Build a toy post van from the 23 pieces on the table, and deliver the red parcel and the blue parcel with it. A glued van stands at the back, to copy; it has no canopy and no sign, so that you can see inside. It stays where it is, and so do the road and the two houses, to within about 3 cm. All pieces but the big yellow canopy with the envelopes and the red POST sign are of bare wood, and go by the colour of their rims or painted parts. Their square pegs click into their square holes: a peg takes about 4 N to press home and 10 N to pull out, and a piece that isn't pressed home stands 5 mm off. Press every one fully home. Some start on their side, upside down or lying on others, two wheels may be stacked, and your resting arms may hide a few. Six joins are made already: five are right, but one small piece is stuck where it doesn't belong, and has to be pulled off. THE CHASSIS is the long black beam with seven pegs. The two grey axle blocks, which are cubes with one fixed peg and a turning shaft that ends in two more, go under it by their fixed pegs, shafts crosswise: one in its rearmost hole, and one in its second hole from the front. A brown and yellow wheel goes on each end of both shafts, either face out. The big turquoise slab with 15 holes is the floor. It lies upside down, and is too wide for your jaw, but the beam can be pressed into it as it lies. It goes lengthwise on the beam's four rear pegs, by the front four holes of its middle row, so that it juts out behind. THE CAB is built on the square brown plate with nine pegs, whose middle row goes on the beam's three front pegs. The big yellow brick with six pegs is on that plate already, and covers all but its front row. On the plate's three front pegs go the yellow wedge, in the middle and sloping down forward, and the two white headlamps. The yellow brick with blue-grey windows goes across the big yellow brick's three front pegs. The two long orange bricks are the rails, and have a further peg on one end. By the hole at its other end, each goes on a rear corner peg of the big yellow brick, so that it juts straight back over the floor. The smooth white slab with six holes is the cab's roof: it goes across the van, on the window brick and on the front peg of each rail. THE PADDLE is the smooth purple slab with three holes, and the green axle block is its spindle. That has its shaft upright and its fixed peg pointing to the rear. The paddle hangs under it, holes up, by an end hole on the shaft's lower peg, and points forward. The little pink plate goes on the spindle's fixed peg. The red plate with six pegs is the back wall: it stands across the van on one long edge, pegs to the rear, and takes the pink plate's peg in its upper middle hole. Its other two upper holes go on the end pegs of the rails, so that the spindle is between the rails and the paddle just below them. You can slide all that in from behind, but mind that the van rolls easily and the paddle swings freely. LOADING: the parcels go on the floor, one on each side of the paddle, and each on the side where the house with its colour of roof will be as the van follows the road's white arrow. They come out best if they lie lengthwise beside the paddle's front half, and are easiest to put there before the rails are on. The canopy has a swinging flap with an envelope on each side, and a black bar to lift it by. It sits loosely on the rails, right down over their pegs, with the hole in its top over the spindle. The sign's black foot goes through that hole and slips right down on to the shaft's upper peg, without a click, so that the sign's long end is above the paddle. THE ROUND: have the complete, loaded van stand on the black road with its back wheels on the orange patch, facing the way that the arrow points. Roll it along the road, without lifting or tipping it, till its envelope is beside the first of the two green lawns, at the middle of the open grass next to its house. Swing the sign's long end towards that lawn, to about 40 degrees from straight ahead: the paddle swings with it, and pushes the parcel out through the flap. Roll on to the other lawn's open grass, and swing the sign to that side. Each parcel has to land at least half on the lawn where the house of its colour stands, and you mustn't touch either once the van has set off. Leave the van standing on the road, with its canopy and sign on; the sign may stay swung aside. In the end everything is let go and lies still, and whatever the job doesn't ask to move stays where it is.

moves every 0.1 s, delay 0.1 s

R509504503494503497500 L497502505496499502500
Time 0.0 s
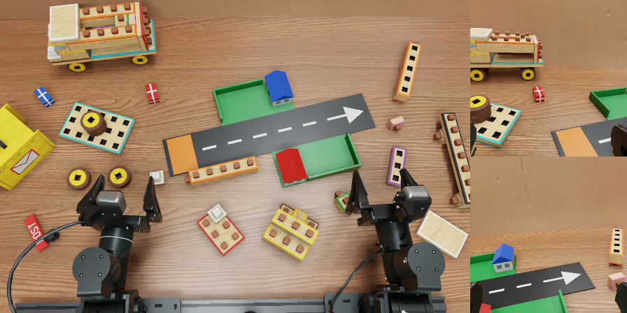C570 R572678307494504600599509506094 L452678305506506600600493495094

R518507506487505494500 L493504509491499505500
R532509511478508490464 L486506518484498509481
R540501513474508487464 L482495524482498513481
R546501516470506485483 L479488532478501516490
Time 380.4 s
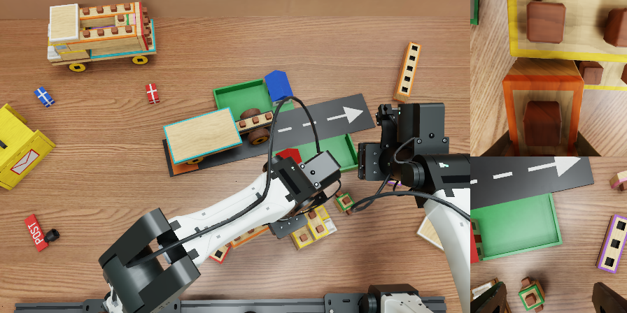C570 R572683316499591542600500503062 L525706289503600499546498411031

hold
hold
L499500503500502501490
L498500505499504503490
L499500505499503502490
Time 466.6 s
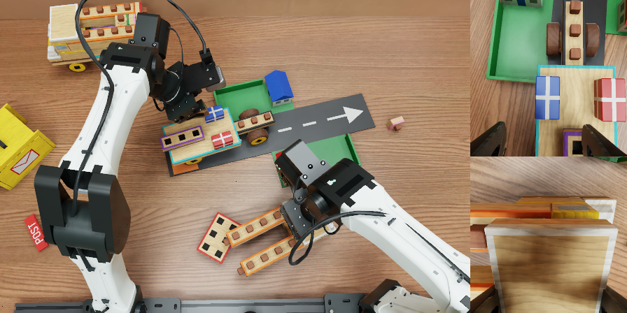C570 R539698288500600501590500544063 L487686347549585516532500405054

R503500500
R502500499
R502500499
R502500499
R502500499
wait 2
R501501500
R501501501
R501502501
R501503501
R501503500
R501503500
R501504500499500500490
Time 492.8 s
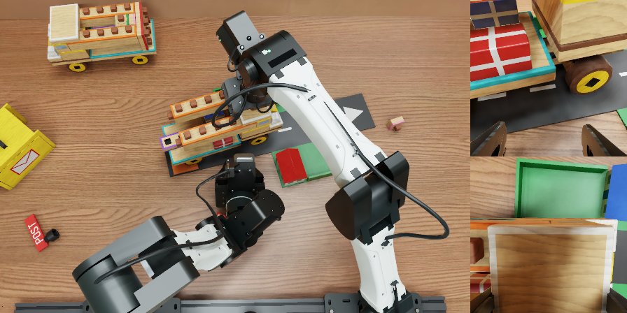C570 R510684347494597522595499532063 L505708321498542591600500503054

R500496500
R500495500
R500495501
R500495501
R500495501
R500495501
R500495500
R501495499501501500490
R502496501
R504497503
R504497503
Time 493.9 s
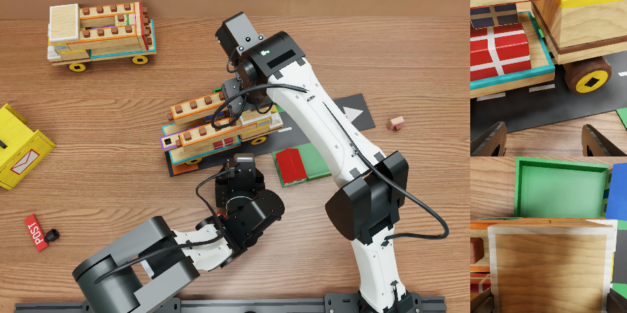C570 R510684347494597522595499532063 L505708321498542591600500502054

R502497502
R502497502
R502497502
R502497502
R502497502
R501497502
R501497502
R501497502
R502499501
R502500501
hold
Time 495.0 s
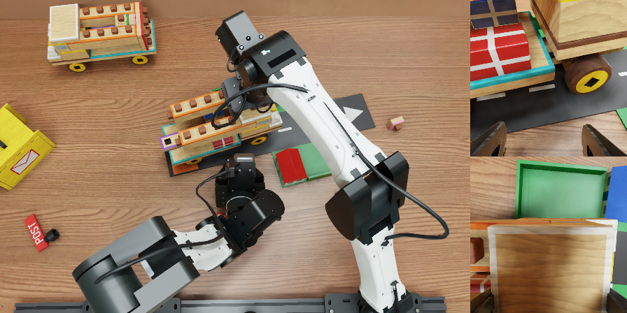C570 R510684347494597523595499532063 L505708321498542591600500502054

hold
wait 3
R498499498
R495499496
R496499497
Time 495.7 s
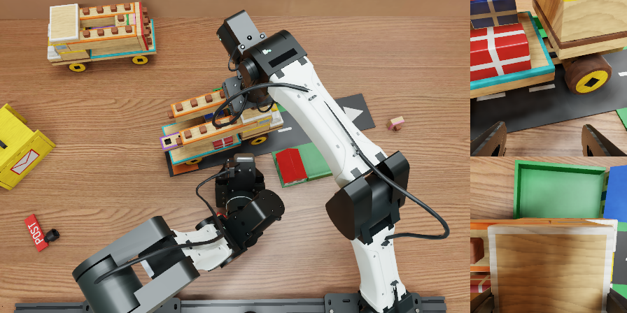C570 R511684347494597523595499532063 L505708321498542591600500502054

R495499498
R496499498
R496499498
R496499498
R496499498
R497499499
R497499499
R497499499
R498499500
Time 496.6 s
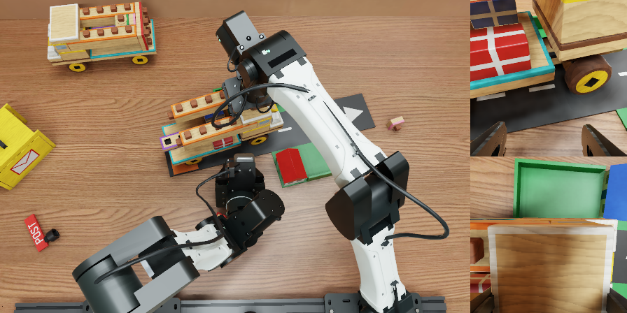C570 R510684347494597523595498532063 L505708321498542591600500502054

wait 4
R501503501
R503506502
R503507501
R502509500
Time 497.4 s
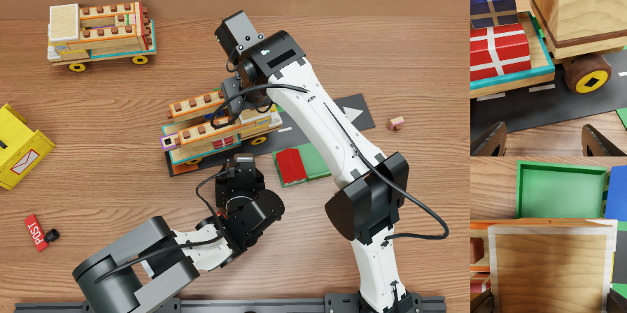C570 R510683347493597524595499531063 L505708321498542591600500502054

R502509498
R503508497
R503506498
R503506498
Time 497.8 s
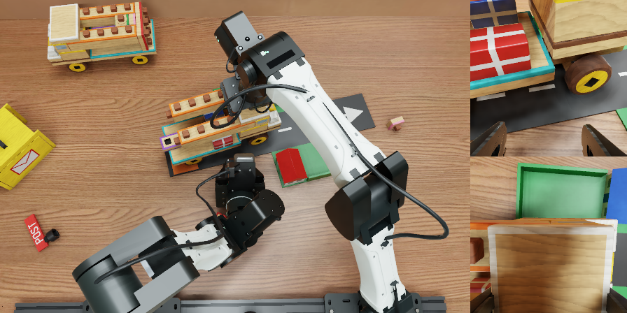C570 R510684347493597524595499531063 L505708321498542591600500502054

R503506498
R502505498
R502502499
hold
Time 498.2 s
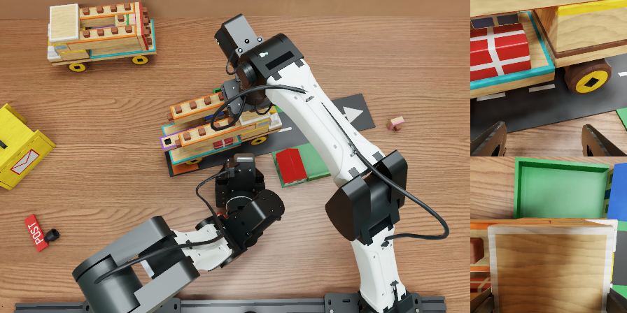C570 R510686347494597523595499531063 L505708321498542591600500502054

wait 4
R501500501
hold
hold
hold
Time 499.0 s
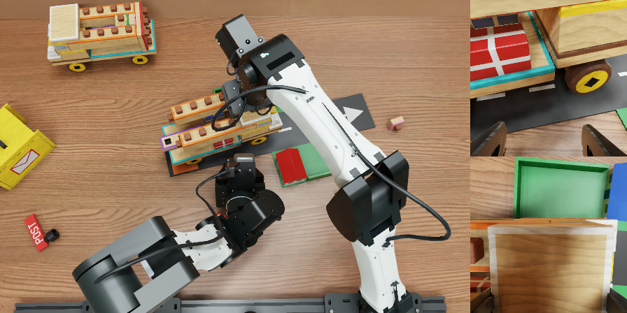C570 R510686347494597523595499532063 L505708321498542591600500502054

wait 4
R500501501
R500502501
R500503500
R499504500
R500504499
R500505498
R500507498
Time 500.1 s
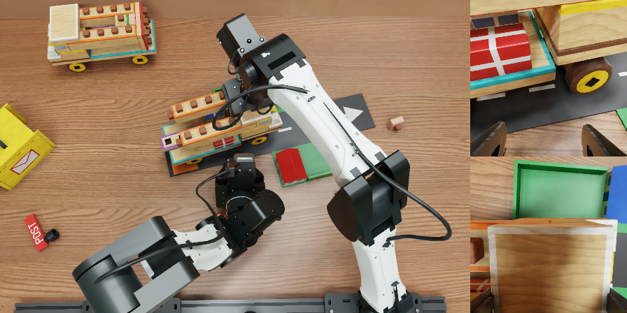C570 R510686347493597524595499531063 L505708321498542591600500502054

R500508497
R500508497
R500508497
R500508498
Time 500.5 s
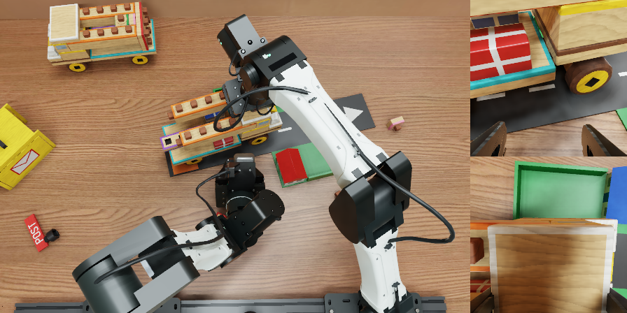C570 R510686347493597525595499531063 L505708321498542591600500502054

R500508498
R500507498
R500507498
R500507498
R500507498
R500507498
R500507498
R500507498
R500507498
R500507498
R500507498
R500506498
R500506499
R501506499
R501506499
R500506499
R500506499
R501506499
R501506499
R501506499
R500505499
R500503500
R499500502
R499496503
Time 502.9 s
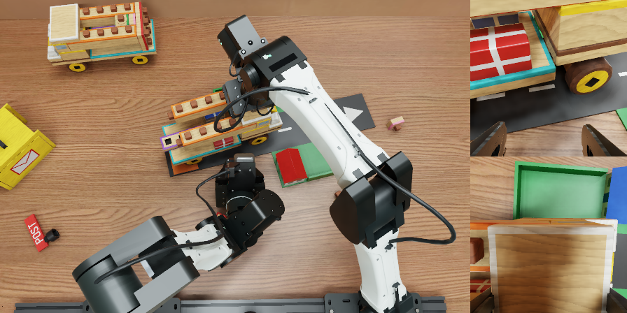C570 R510686347493597524595499532063 L505708321498542591600500502054

R499493502
R500489502
R502485503
R504483504
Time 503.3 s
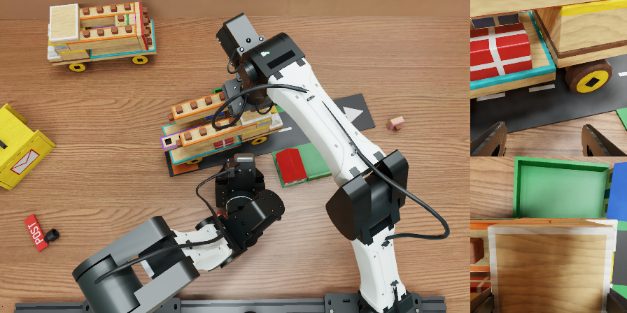C570 R511687346495598520595498532063 L505708321498542591600500502054

R506476504505500503490
R504478504505500503490
R503480503505500503490
R501482502505500503490
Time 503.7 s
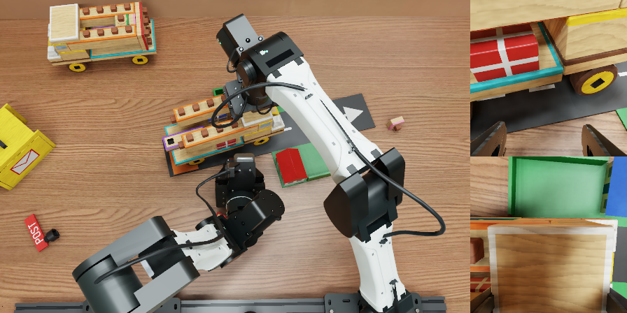C570 R511687347496598520595498532063 L505708321498542591600500502054

R499485500504500503490
R499485500504500503490
R499485500504500503490
R499485501504500503490
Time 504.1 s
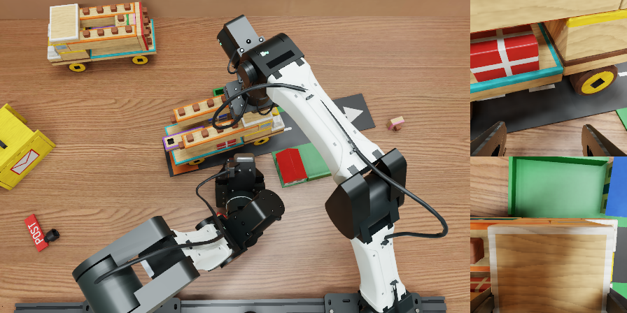C570 R511687346495598520595498532063 L505708321498542591600500502054

R499485501503500502490
R499485501503500502490
R498484502504500502490
R498485502504500503490
R499485502503500503490
R499486501503500502490
R499486501503500502490
R499486502504500502490
R499486502503500502490
R499487501503500502490
R498487502503500502490
R498488502503500502490
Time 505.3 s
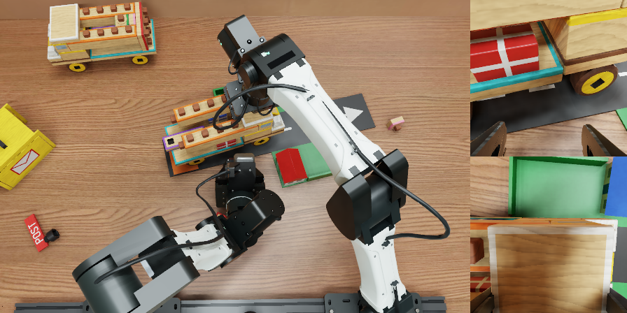C570 R512686346495598521595498531063 L505708321498542591600500502054

R499490502503500502490
R499494502
R498498502
R498502502
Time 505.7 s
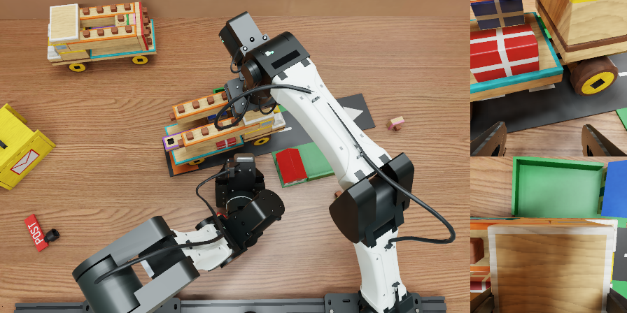C570 R512683346494597523595499531063 L505708321498542591600500502054

R499504502
R499504502
R500504500
R500504500
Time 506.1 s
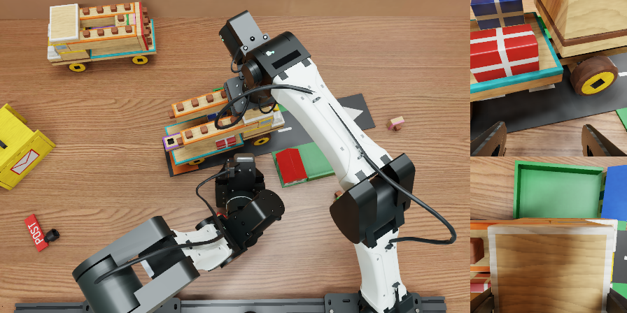C570 R511683347493597524595499532063 L505708321498542591600500502054

R500504500
R500504500
R500504500
R500504500
R503503500
R506501501
R508500501
R510500501
R507502500
R503504498
R501504497
R502503497
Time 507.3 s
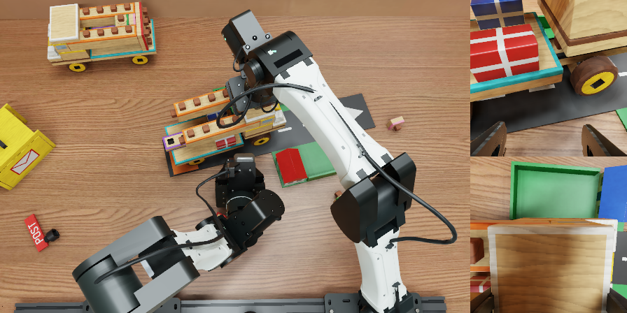C570 R512683347493597524595499531063 L505708321498542591600500502054

R502501497
R502501497
R502500497
R502500497
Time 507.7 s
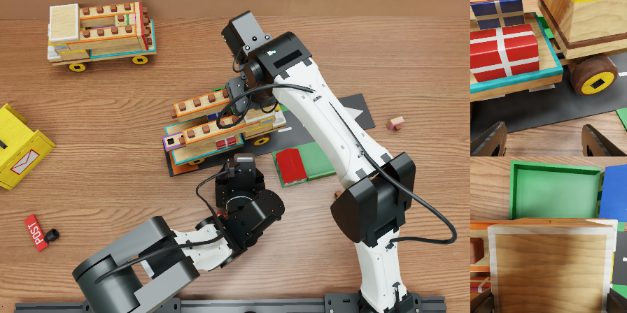C570 R512684347493597524595499531063 L505708321498542591600500502054

R501499497
R501497498
R501496499
R500496499
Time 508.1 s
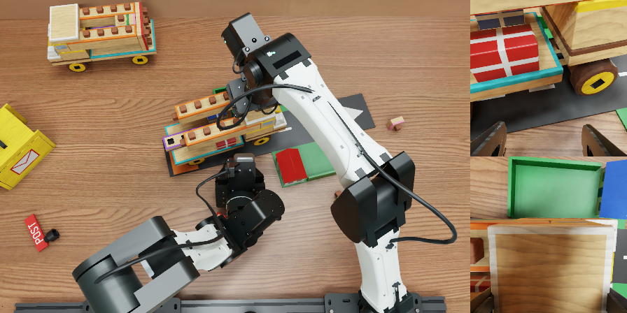C570 R513685347494597523595499531063 L505708321498542591600500502054

R500497499
hold
hold
hold
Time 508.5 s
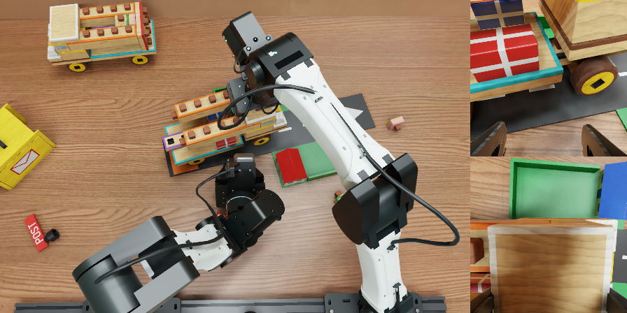C570 R513683347493597524595499531063 L505708321498542591600500502054

hold
R498501498499501499490
R496501497498500499490
R497501498
R496501502501501500490
R494500504
R495500504
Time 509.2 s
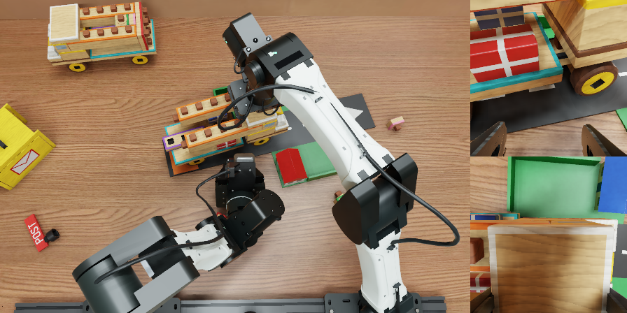C570 R513684346494597522595499532063 L505708321498542591600500502054

R497501503
R497501503
R497501503
R497501503
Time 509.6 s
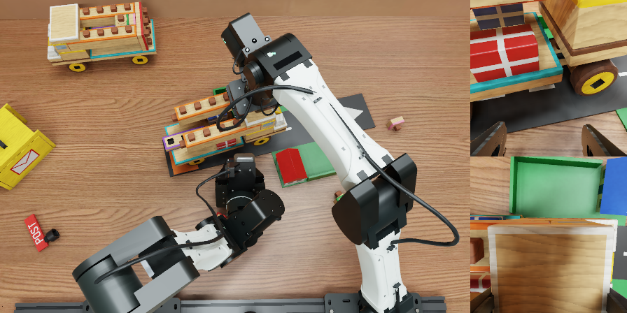C570 R512684346494597523595499531063 L505708321498542591600500502054

R498501503
R499501503
R499501503
R499501502
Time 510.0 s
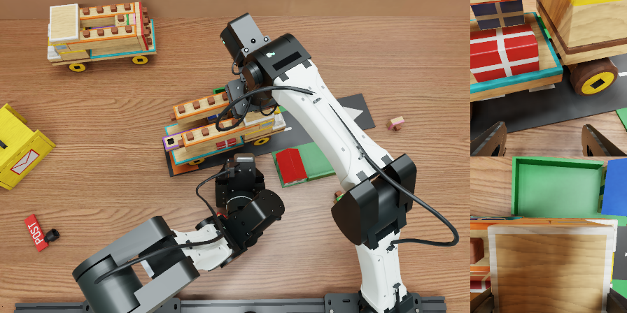C570 R512683346493597523595499531063 L505708321498542591600500502054

R500502502
R500504501
R501505500
R501505500
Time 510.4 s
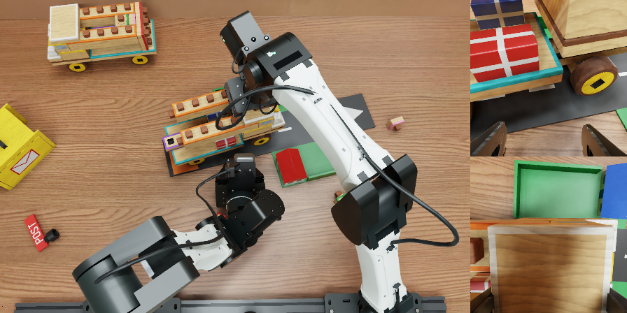C570 R512683346493597524595499531063 L505708321498542591600500502054

R501505500
R501503500
hold
hold
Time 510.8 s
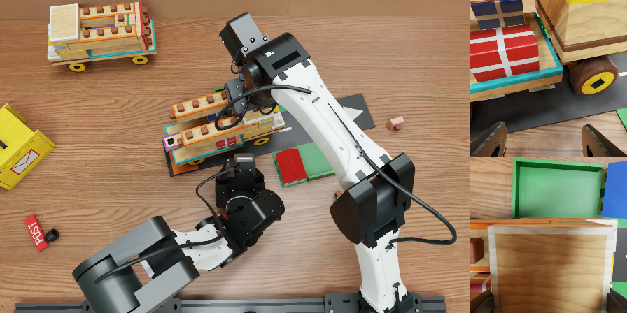C570 R512684346493597523595499531063 L505708321498542591600500502054

hold
R503501501
R506503502499500499490
R506503501
R504503500
R504502500
R504502500
R504502500
R504502500
R504502500
R504502500
R503502500
R502502499
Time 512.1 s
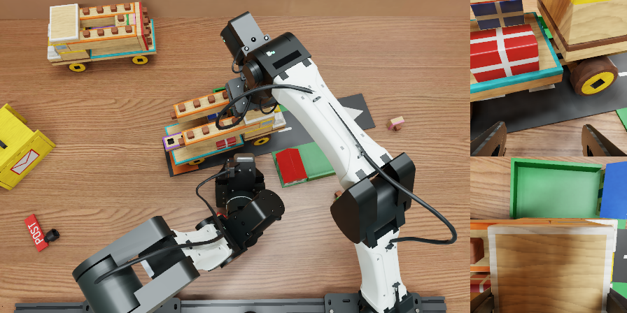C570 R512684347494597523595499531063 L505708321498542591600500502054

R501502499
R501502499
R500502499
hold
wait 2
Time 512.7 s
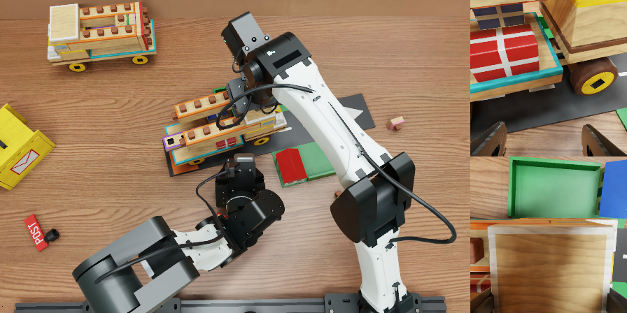C570 R513684347494597523595498531063 L505708321498542591600500502054

hold
R500498499
R500495499
R497496499
R493496500502500502490
R492495502503499502490
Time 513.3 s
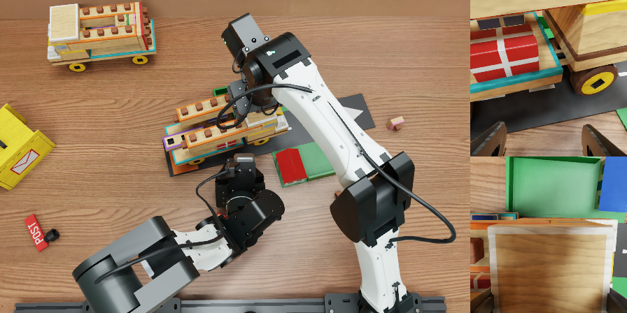C570 R513685345496598521595498531063 L505708321498542591600500502054

R492494502503500502490
R494494501503500502490
R494494502503500502490
R494495501503500502490
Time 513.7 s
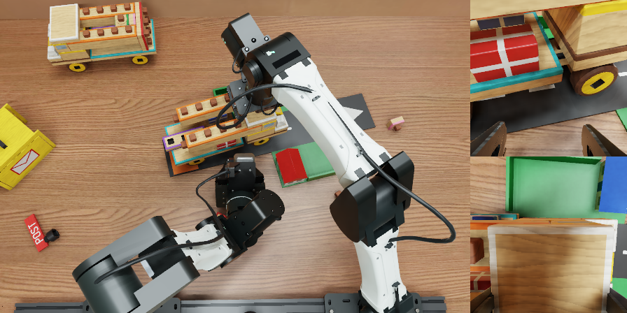C570 R513685346495598521595498531063 L505708321498542591600500502054

R494495501502500502490
R496495500
R497496499
R498496499
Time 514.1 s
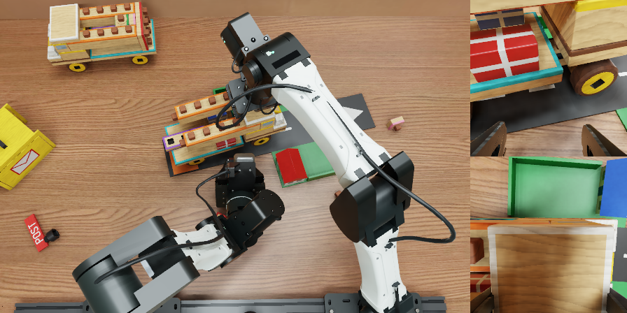C570 R512685346494597522595498531063 L505708321498542591600500502054

R498496499
R499496500
R499496500
R500496500
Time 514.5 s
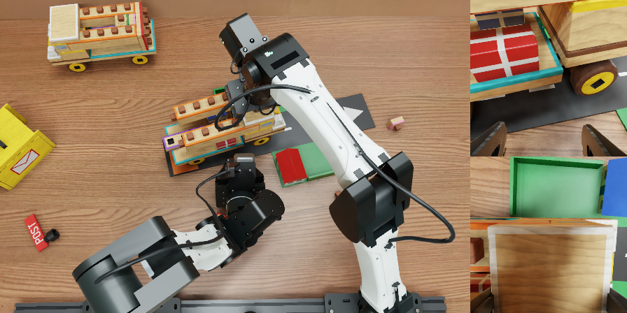C570 R512685346494597522595499531063 L505708321498542591600500502054

R500496500
R500496500
R500496500
R500496500
R500496500
R500496500
R501499501
R502501503
R502502502
R502503500
R503505499
R504505498
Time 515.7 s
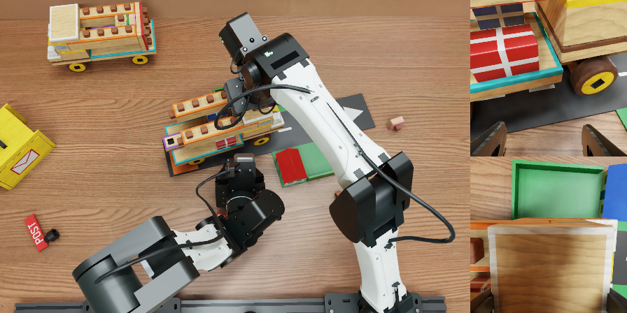C570 R511685347493597524595499531063 L505708321498542591600500502054

R504504498
R504503498
R503503498
R504502498
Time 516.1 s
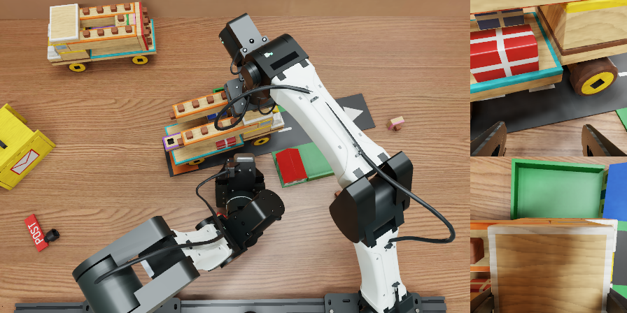C570 R511685347494597524595499531063 L505708321498542591600500502054

R503502499
R502501500
R502500501
R502501501
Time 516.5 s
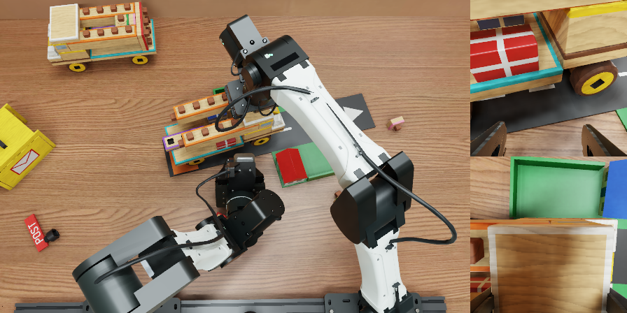C570 R512686347494597523595499531063 L505708321498542591600500502054

hold
hold
hold
hold
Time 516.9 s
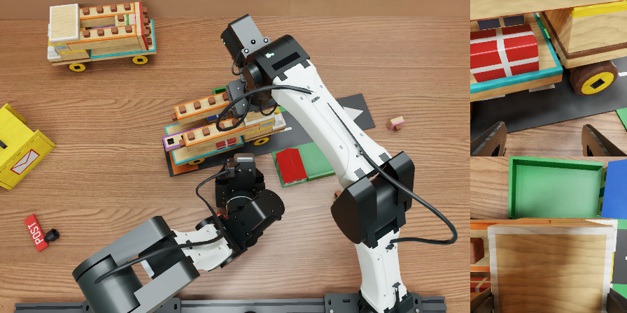C570 R512686347494597523595499531063 L505708321498542591600500502054

hold
R498500498
R496500496
R496501496
R496500497
R496500497
R495500497
R495500497
R496500497
R497500498
R497500498
R497500499
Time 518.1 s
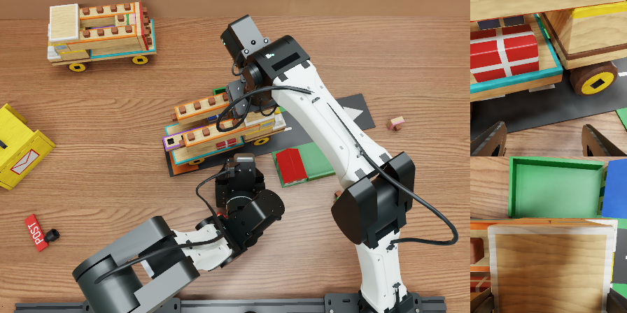C570 R512686346494597523595499531063 L505708321498542591600500502054

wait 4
R503501502
R505501503
R505501503
R503501502
R503501502
R503501502
R503501502
R503501502
R503501502
R503501502
R503501502
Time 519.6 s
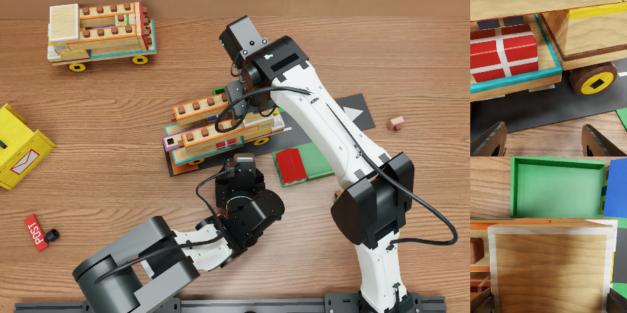C570 R512686346494597523595499531063 L506708321498542591600500502054

R502501501
hold
hold
hold
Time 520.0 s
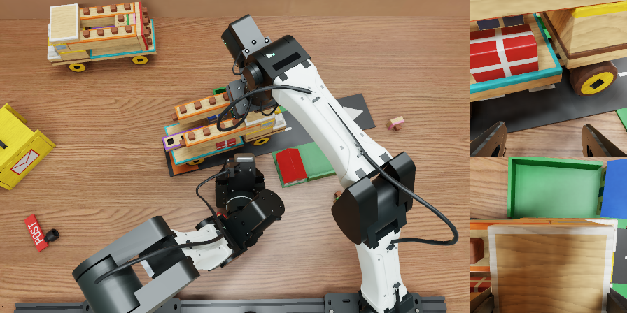C570 R512686347494597523595499531063 L506708321498542591600500502054

R497501498
R495502496499500500490
R495502496
R495502496
R496502497
R497502497
R497502497
R497502497
R497502497
R497501497
R498502498
R499501499
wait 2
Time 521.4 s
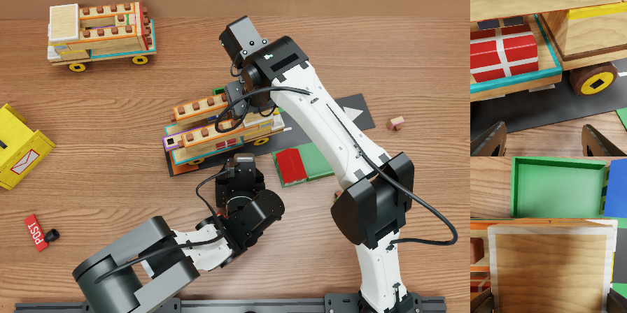C570 R512686346494597523595499531063 L506708321498542591600500502054

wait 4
R500501501
R500502501
R500503501
R500503501
R500504500
R500505500
R500506500
R500508500499500499490
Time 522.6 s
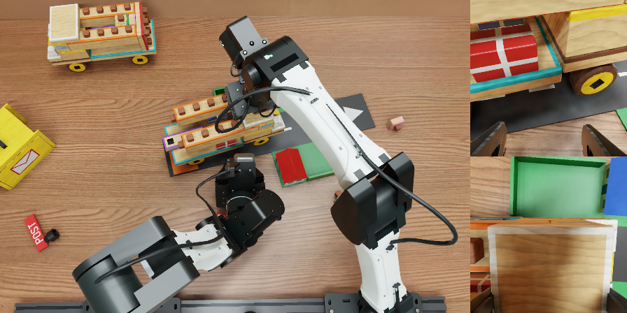C570 R512686346494597523595499531063 L506708321498542591600500502054

R501507499
R501506500
R501506500
R501506500
R501506500
R501506500
R501506500
R501506499
R500506499
R500505499
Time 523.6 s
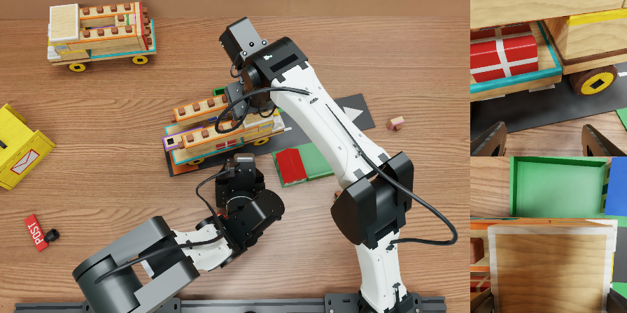C570 R512687346494597522595499531063 L506708321498542591600500502054

R501503500
R501503500
R500502500
R500502500
R500502500
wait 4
R500503500
R501504500501500501490
R502518497497500499490
R503533493494500497490
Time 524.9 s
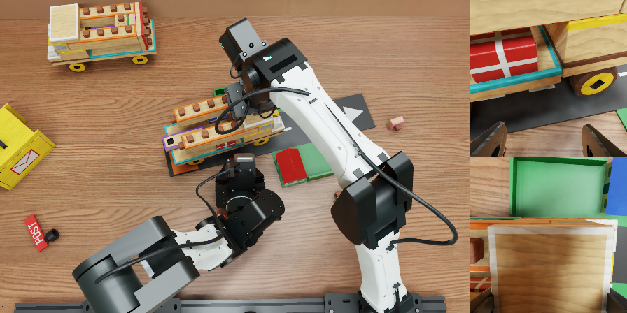C570 R512687346494597523595499531063 L506708321498542591600500502054

R503535492493500496490
R505547489489500495490
R507559486486500493490
R506563485484500492490
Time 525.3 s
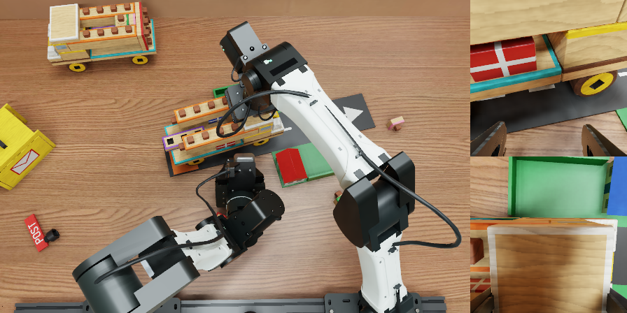C570 R512688346494597523595499531063 L506708321498542591600500502054

R506562485484500492490
R506562486484500492490
R506562485484500492490
R506562485484500492490
R504545490489500494490
R503528494493500496490
R502517497496500498490
R501506500498500499490
R501506499
R500507499
R500507499
R500507499
R500507499
R500507499
R500506499
R500506499
